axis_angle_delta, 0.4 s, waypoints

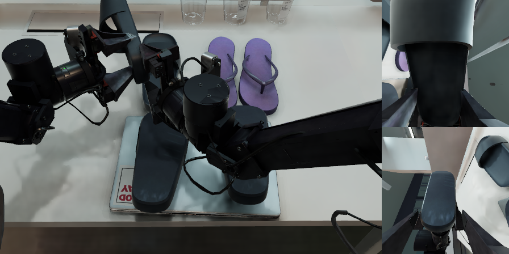R 372 83 214, 84 55 -4, -3 -3 -100, 86. L 410 110 215, 58 -81 -1, 1 0 100, 71. Camera -119 12 674, 62 -1 -79, 0 -100 1

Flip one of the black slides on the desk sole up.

right position: 0.5 1.1 -0.1; rotation: 0.27 0.95 -0.18 0.5; gripper: 8.8
left rotation: 0.04 -0.93 0.36 0.1; gripper: 3.0
